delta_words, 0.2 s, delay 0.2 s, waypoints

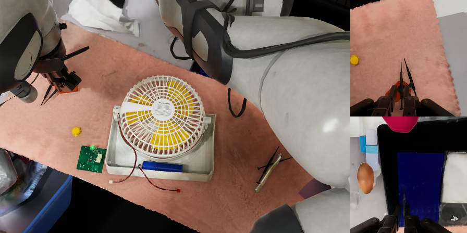R 109 842 443, -4 100 -9, 90 -1 -45, 10. L -194 832 370, 0 100 0, -80 0 60, 16. Camera 867, 4 94 34, 100 -4 0

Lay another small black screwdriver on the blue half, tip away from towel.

R tipaway 0 open 1 L right 2 down 15 away 2 tipaway 0 close 1
